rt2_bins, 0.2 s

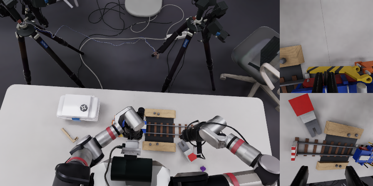R 262 -278 194, 1 27 -96, -21 94 26, 60. L 258 31 91, -25 4 -97, 17 98 -1, 5. Camera 46 -34 1358, 37 2 -93, 5 -100 -1

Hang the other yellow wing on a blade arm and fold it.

0 128 128 128 128 128 128 76 128 131 128 128 129 128 255
